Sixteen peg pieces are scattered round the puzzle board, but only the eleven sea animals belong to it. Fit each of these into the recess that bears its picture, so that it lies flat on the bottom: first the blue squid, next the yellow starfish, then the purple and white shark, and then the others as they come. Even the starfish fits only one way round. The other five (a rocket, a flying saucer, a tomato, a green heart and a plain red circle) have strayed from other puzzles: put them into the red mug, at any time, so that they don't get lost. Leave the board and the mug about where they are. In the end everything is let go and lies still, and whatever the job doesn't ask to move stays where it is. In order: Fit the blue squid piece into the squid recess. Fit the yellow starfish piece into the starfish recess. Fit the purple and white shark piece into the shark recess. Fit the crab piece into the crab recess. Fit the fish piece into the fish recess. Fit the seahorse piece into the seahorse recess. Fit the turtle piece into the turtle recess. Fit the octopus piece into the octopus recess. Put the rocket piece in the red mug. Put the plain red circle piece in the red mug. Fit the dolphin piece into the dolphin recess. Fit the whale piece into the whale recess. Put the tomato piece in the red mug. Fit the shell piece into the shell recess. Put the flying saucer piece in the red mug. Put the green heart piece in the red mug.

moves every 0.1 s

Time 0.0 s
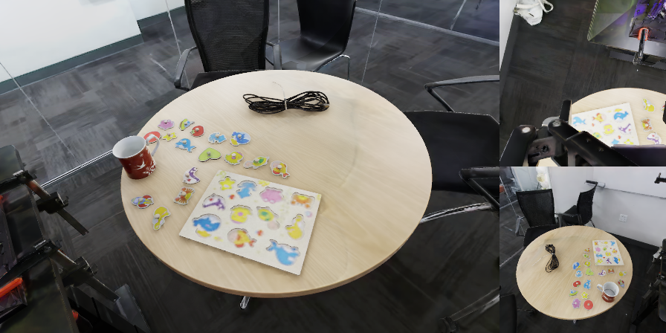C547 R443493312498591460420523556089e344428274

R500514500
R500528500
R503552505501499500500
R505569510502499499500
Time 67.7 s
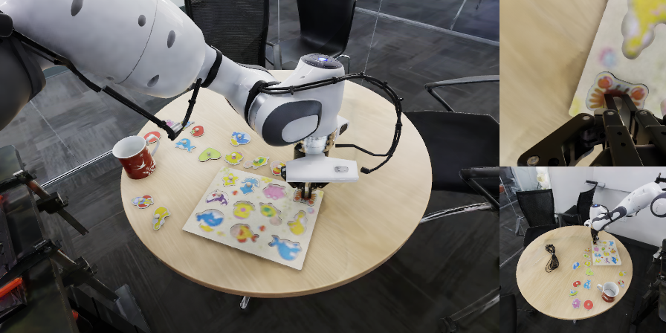C547 R523647355497600496400498506012e431522313

R494501497503500498490
R492500496
R492500496
R492500496
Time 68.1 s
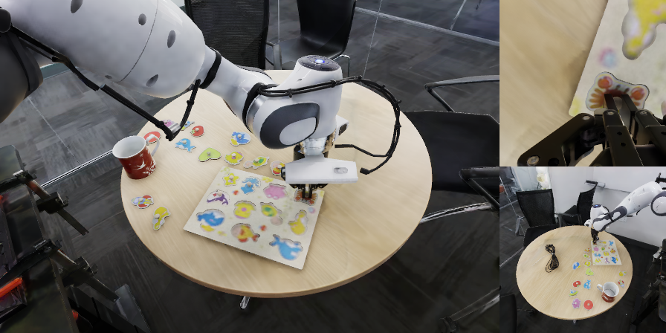C547 R524647355499600497400500506012e432520313

R492500496
R492500496
R491500496
R488501497
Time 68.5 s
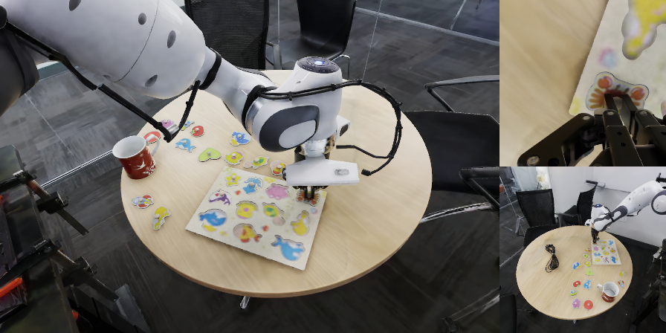C547 R525647354502600499400502507012e432519312

R487502499499500503490
R487503500499499503490
R489504501
R492504501
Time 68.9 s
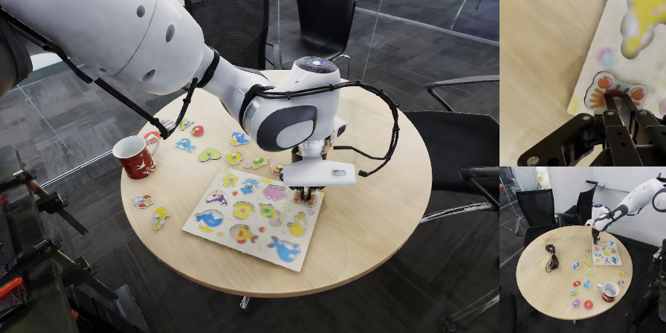C547 R523646354500600498400500506012e432516312

R496502501
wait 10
R501500497
R501500494
R500500492
R500500490
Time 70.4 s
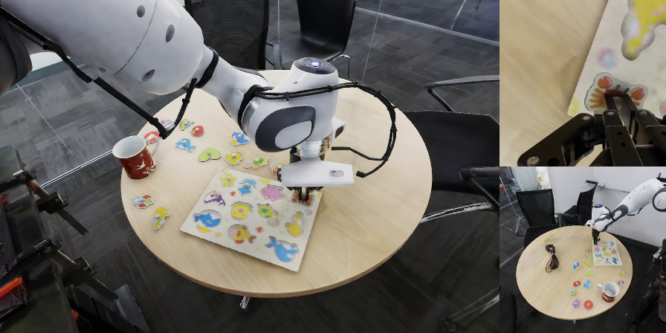C547 R521647354499600498400499506012e433516312

R500500490
R499500490
R499500492
R499500493
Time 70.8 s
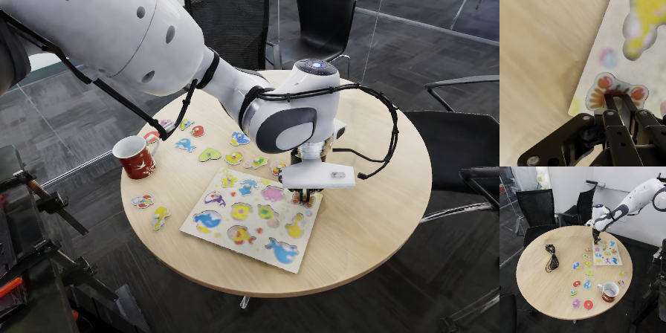C547 R522647353499600498400499506012e433516311

R498500494
R498500495
R499500496
R499500497
R500500499500500500518
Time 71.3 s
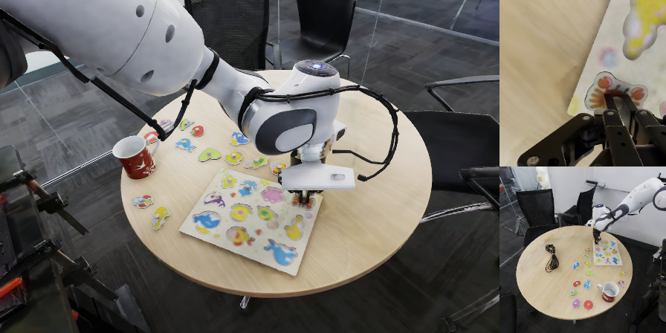C547 R521647352499600498400499506012e433515311

R500500500500500500518
R501496501500500500518
R501492501500500500508
R501484501
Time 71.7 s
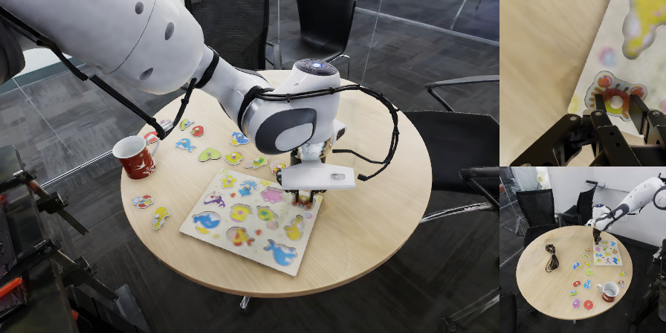C547 R521646351499600498400499506030e433514310

R500478501
R500473500
R499471500
R497479502
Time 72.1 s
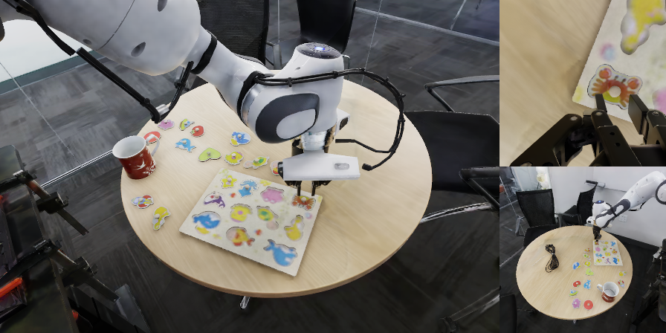C547 R522639352500600498400500506030e433508310

R495488504500503501500
R488498519501514501500
R483505535501524500500
R474510559501539499500
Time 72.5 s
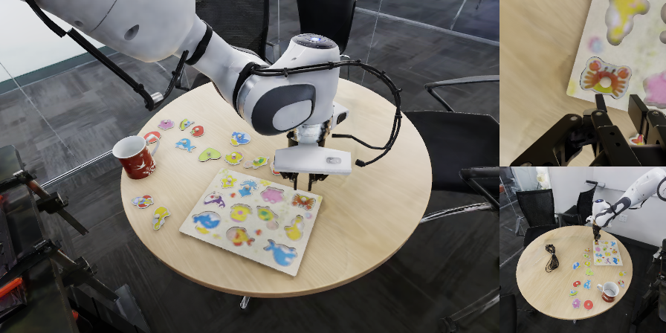C547 R520637354499600498401499514030e433505311

R469512577501549499500
R471513576500548499500
R476514569500544498500
R489514545500531498500
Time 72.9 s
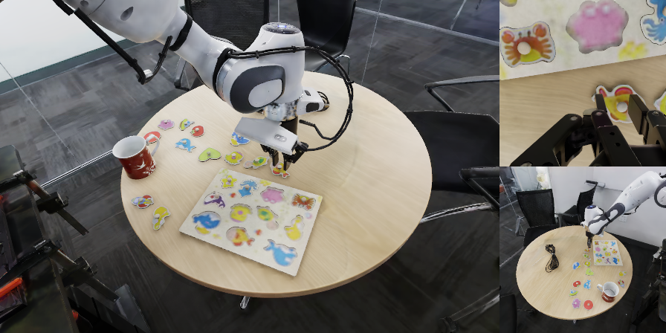C547 R508639376498600499419499559030e428505323

R500513526501520498500
R508511513501512498500
R511510507502507498500
R510509508502505498500
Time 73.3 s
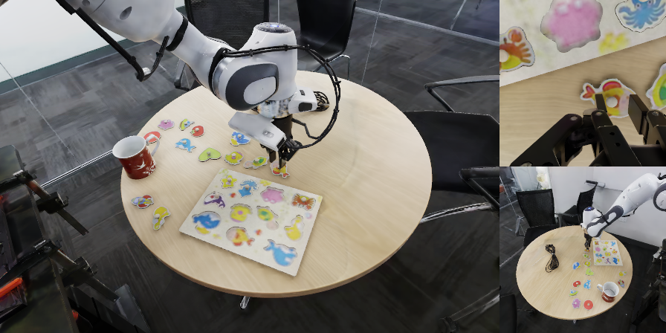C547 R507640378499600498426501567030e426506326

R508508510502504499500
R507508510502503499500
R507508510502503499500
R507506510
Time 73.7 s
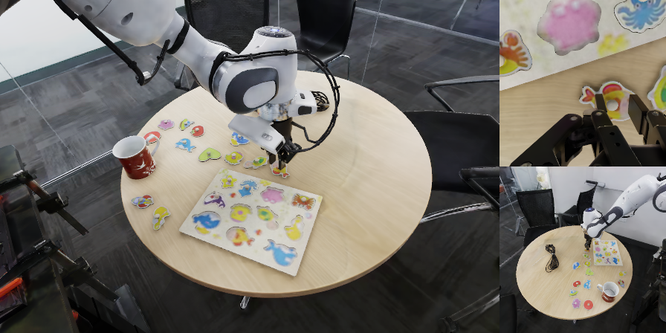C547 R506642378498600499427500569030e426508326

R509502510
R511496510
R512491508
R509491505
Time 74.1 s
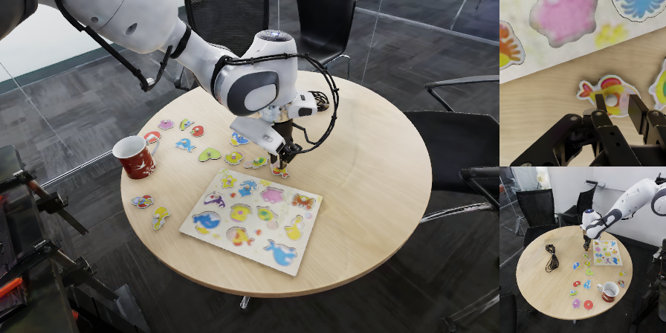C547 R508643381500600500428500569030e426511327

R505493501
R500497498
R497500497
R496500497
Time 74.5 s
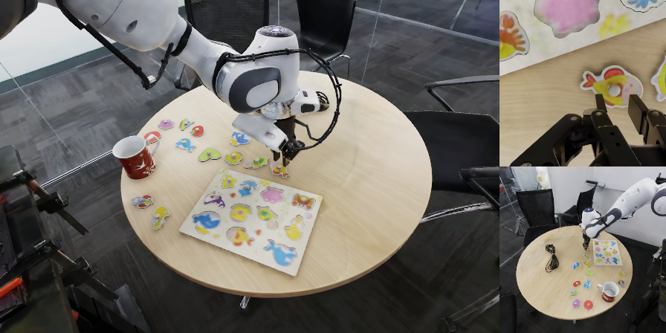C547 R510642381501600500428500569030e426511327

R496500498
R497500498
R497500499
R498499499
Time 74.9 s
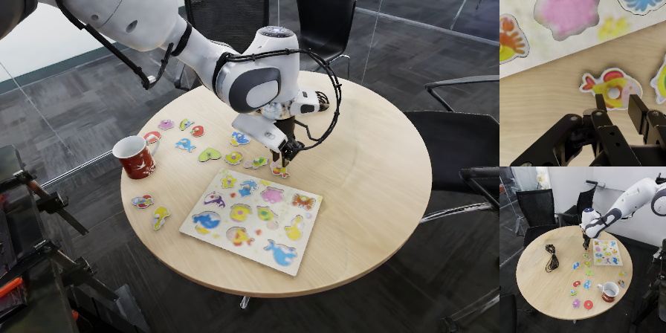C547 R509642381500600500428500569030e426511327

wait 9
R500502500
R499506500
R499510500
R500514501
R501515501
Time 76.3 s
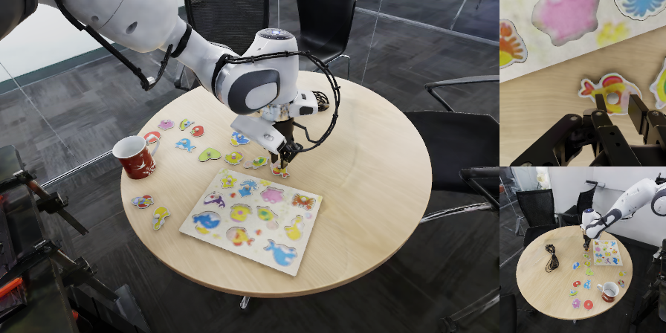C547 R508643380500600500428500569030e426511327

R502516502
R504514503
R506511504
R507509505
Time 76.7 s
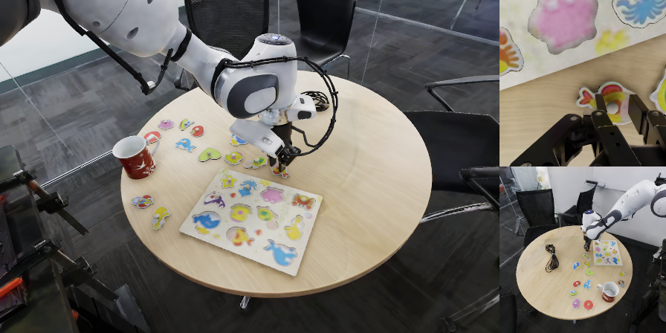C547 R507645380499600499428500569030e426512327

R508508505
R508508505
R508507505
R509503506
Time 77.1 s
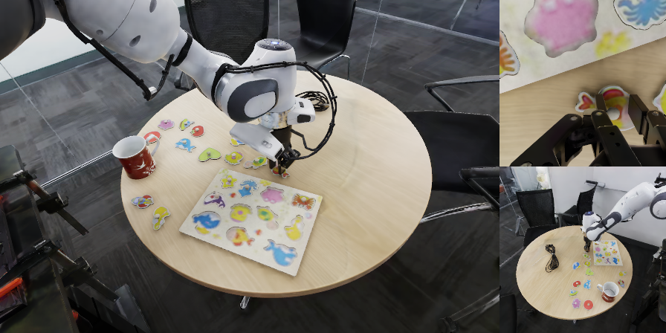C547 R507648380499600499428500569030e425514327

R509498506
R507499504501500499470
R505499503500500499470
R503499501500500500473
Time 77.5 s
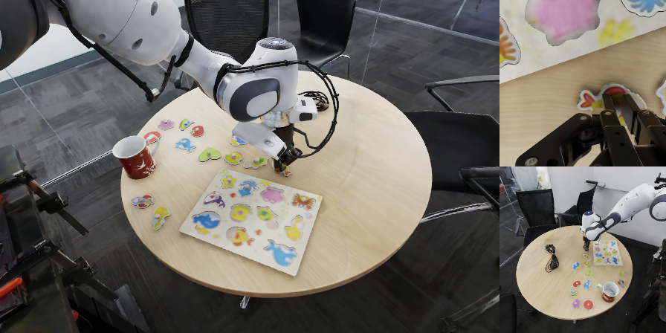C547 R509648381500600500428500569014e425516327

R501499500500500500484
R500495499500500500488
R499491499500500501488
R498473498500499501488
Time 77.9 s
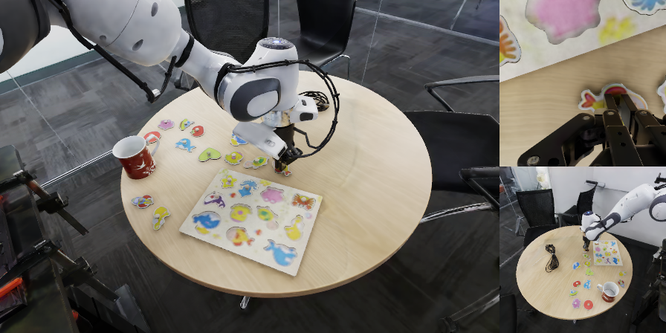C547 R509647381500600500428500569012e425515327

R497454496
R489437482499494501490
R478425466498490502490
R462434441498483503490
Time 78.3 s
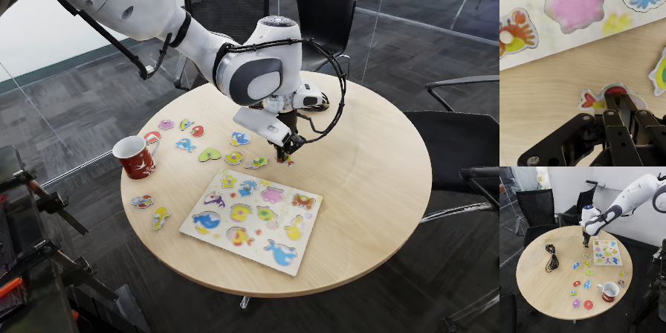C547 R511638381501600500426501567012e426507327

R449448422497478503490
R437469410497475504490
R428485407498473504490
R426504411499472504490
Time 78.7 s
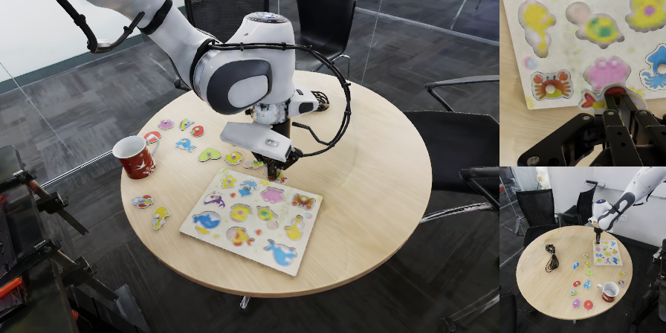C547 R502630355499600495412501548012e427486317

R427517415499472503490
R435526429500475502490
R444530441501478501490
R461520462501484500490
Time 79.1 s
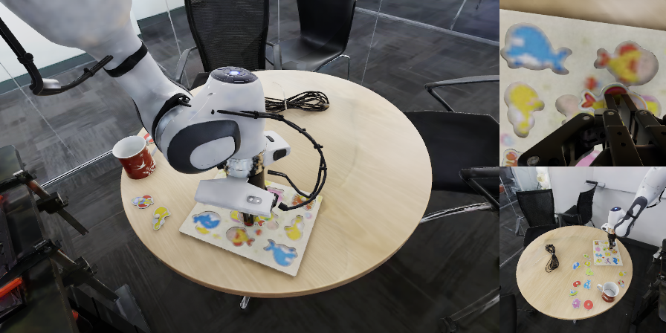C547 R488640335497600493405499530012e429482310

R475511480502489500490
R485500493502493499490
R491494500502495499490
R493491501502496498490
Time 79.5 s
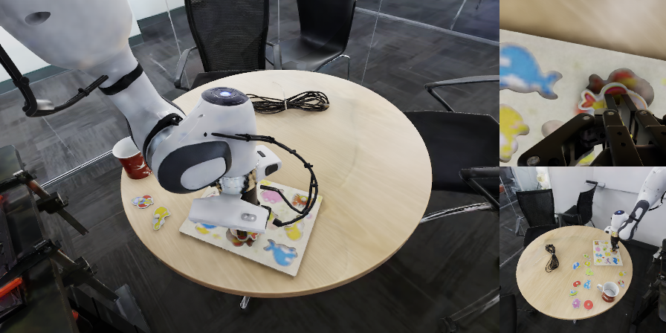C547 R483645329496600492403498523012e430484308

R493490501502496498490
R492491500502497499490
R492491500502497499490
R491491499
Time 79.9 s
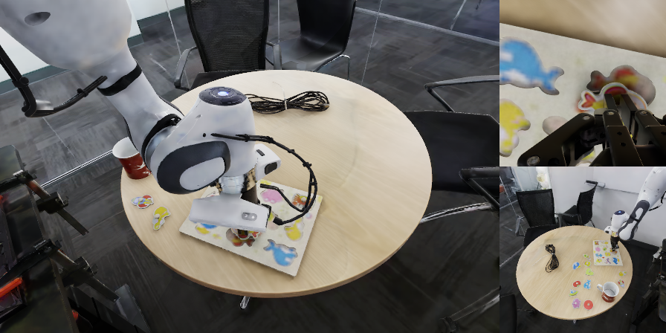C547 R484645330498600493402499522012e430484308

R491491498
R492492497
R494494498
R496497500
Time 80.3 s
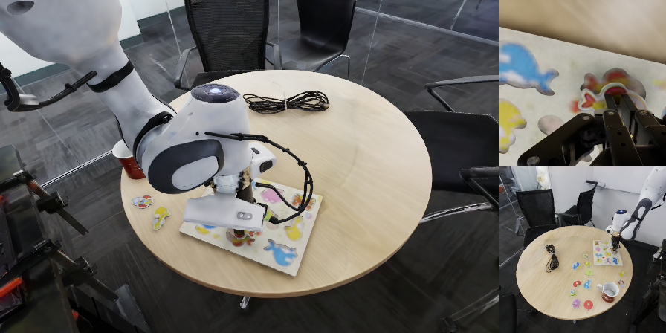C547 R482643329498600494402499520012e430481307

hold
R500502502
R501503501
R502503500
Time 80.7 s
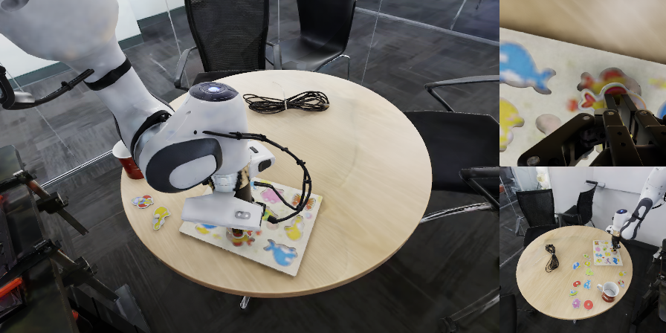C547 R481642329498600494402499520012e430480307

R502503500
R502503500
R502503501
R502503501
R502503501
R502503501
R501503499
R500503497500501500490
R499503494500503499490
R498502491500504499490
R498502490500505499490
R497501490500505499490
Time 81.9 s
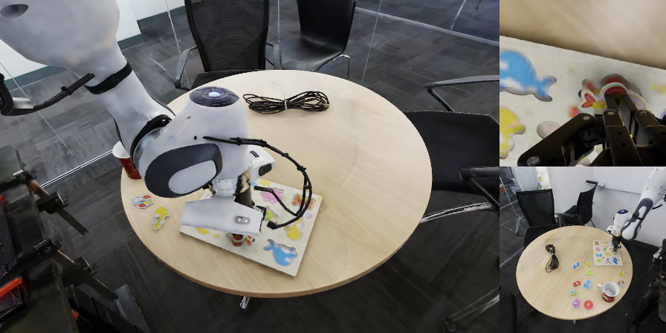C547 R481643328497600495402499522012e430481306

R496503492500505499490
R496505495499504499490
R497506497499503499490
R497508498499503499490
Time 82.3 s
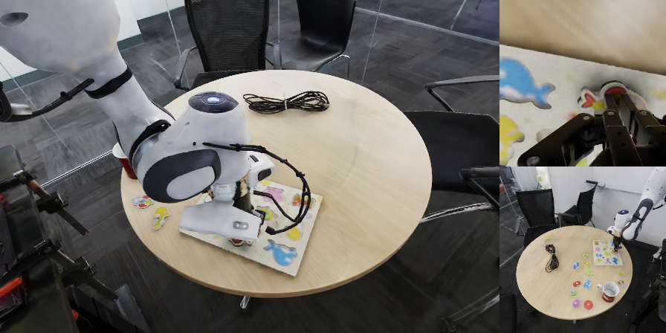C547 R480644326497600495403498523012e431482305

R499508498499503499490
R500508498499503499490
R502507498499503498490
R503506499499503498490
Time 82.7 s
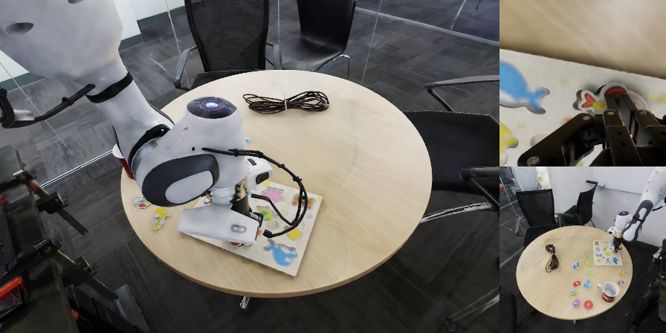C547 R479646326497600495403498523012e431483305

R504505499499503498490
R504505500499503499490
R504504501499503499490
R504504501499503499490
R504504501499503499490
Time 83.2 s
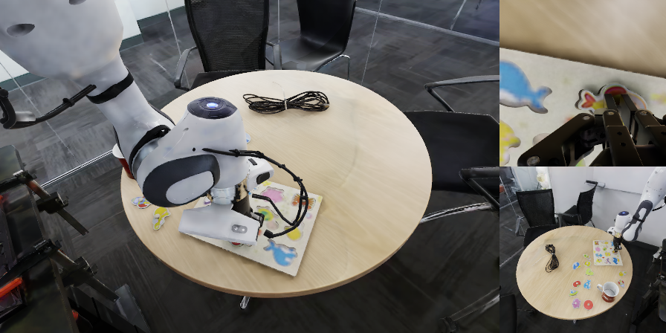C547 R480646326497600495403499523012e431483305

R503504501499503499490
R503504501499503499490
R502504501499503499490
R502504500500503498490
R501503500502502498490
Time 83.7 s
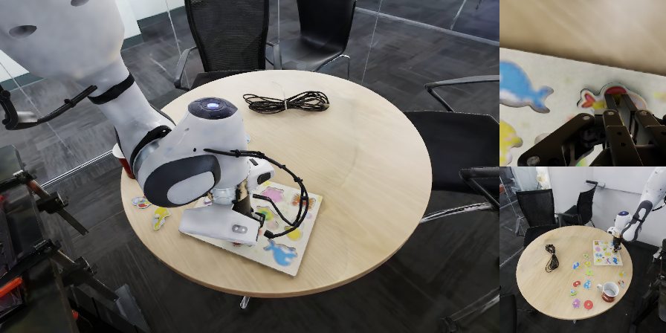C547 R480646327498600496403499525012e431483305

R500503499502501498490
R499502498503501498490
R498501497
R497500497
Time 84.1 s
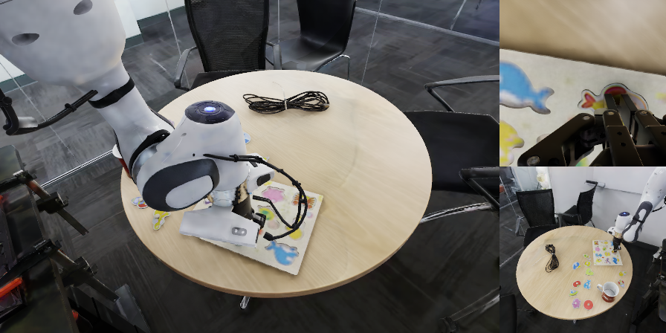C547 R481647327500600497403501525012e431484305

R496500497
R496500497
R496500497
R496500497
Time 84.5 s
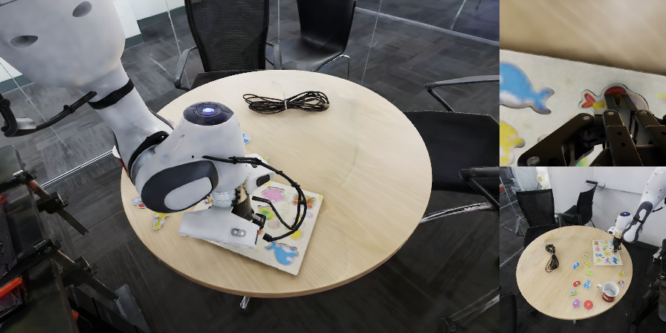C547 R481647327501600498403501526012e432484305

R496500497
R496500497
R496500497
R496500497
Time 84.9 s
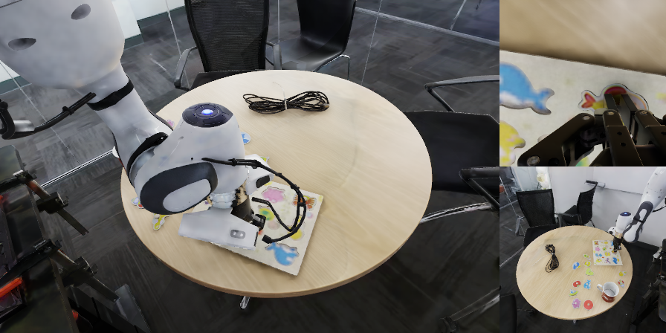C547 R481647327501600499404501526012e432484304

R496500498
R496500498
R496500498
R495500498499499501518
R494500498499499501518
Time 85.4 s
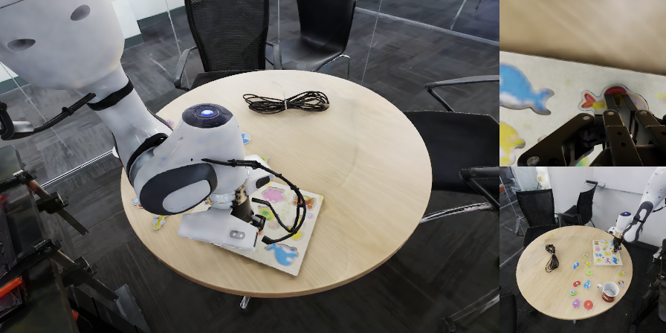C547 R481647327501600499404501527012e432484304

R494496498499499501518
R495492498499499501509
R496483499
R497474500
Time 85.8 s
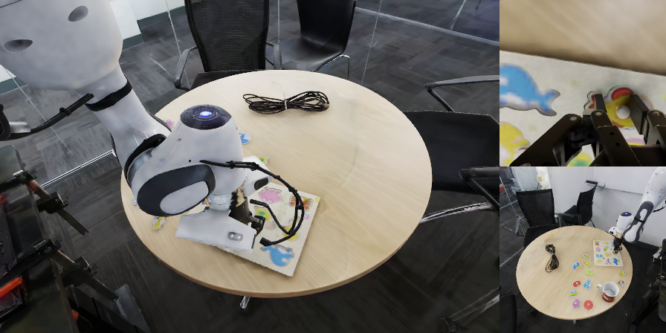C547 R480647326500600499404501527030e432484304

R498466500
R501460501
R499465502500500501500
R497472503499501501500
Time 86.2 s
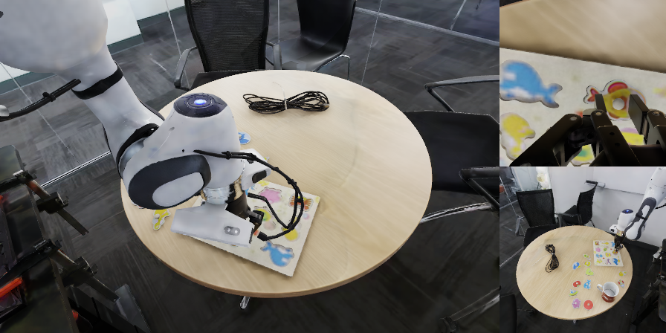C547 R480641326501600499404501527030e430479303

R481480509500513501500
R467485514500525501500
R446487524500542500500
R432486532499555499500
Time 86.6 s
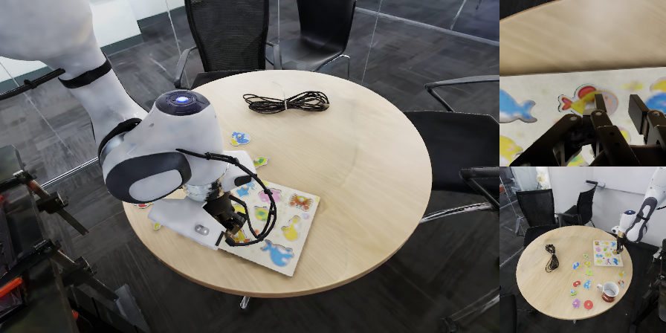C547 R469641329498600501415498553030e427476307

R422486534498563499500
R419485535497567499500
R421488532498568498500
R424491531498568498500
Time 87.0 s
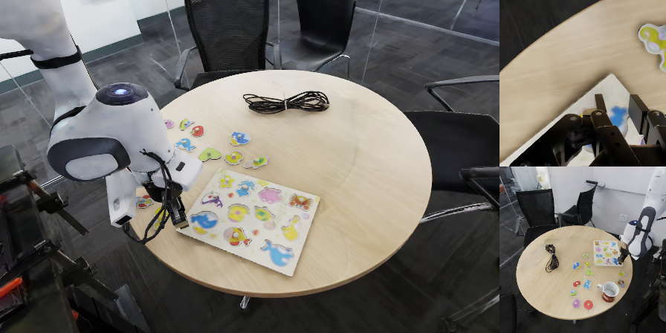C547 R443642338498600500467499595030e419474323

R439494526499556498500
R453497522500545498500
R476497515500529498500
R492499510500517498500
